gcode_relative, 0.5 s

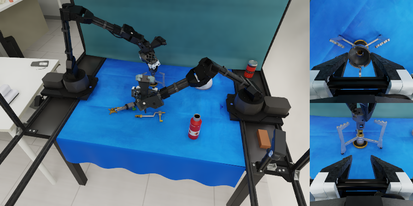R 15 51 74, 96 0 -29, 0 -100 0, 42. L 141 52 117, 24 -27 -93, -75 -66 0, 49. Camera -819 -128 792, 70 13 -70, 17 -99 -1

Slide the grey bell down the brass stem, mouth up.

T1 G91 G1 X0.0 Y0.0 Z0.0 A0.0 B0.0 C0.0 S42.4
T2 G91 G1 X1.2 Y0.0 Z0.0 A-0.5 B-0.1 C0.1 S7.9
